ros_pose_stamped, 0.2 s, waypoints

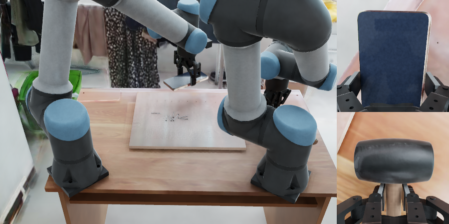R 272 -320 59, 0 0 -100, 50 -87 0, 21. L 431 -21 91, 0 0 -100, -81 -59 0, 76. Camera -791 -2 837, 80 3 -60, 4 -100 0
right_pose: {position: {x: 0.2717, y: -0.3204, z: 0.0595}, orientation: {x: 0.966, y: 0.258, z: 0.000, w: 0.002}}
right_gripper: {position: 0.0205}
left_pose: {position: {x: 0.4311, y: -0.0209, z: 0.0914}, orientation: {x: 0.890, y: -0.455, z: 0.001, w: 0.000}}
left_gripper: {position: 0.0760}

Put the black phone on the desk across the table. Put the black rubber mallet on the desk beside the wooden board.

right_pose: {position: {x: 0.2710, y: -0.3198, z: 0.0396}, orientation: {x: 0.966, y: 0.259, z: -0.001, w: 0.001}}
right_gripper: {position: 0.0003}
left_pose: {position: {x: 0.4311, y: -0.0209, z: 0.0914}, orientation: {x: 0.890, y: -0.455, z: 0.001, w: 0.001}}
left_gripper: {position: 0.0360}
